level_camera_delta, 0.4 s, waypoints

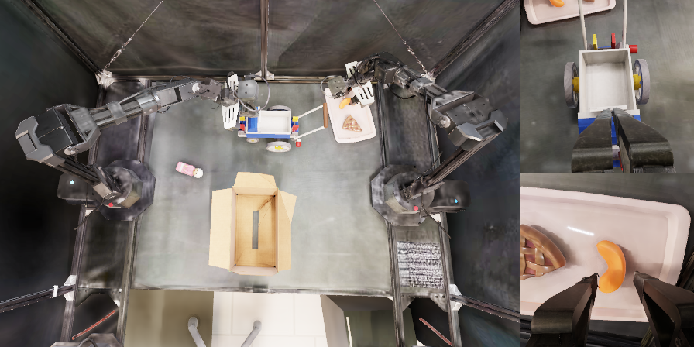R 308 944 475, -7 100 -4, -29 1 96, 31. L -17 814 359, 69 72 -2, -3 0 -100, 0. Camera 987, -1 98 21, 100 1 0

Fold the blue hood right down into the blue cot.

R500469502500501500501 L500498500499499499500
